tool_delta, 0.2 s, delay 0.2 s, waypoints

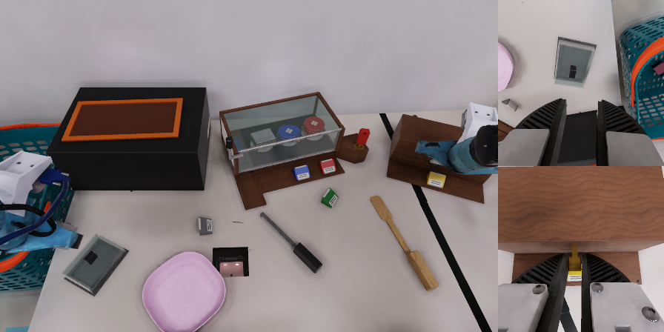R 429 544 450, 21 82 54, 93 0 -36, 14. L -305 472 239, 4 94 34, -97 -4 22, 35. Camera 752, 0 77 63, 100 0 0

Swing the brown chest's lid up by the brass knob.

R542500477500500500486 L500499500501499500501
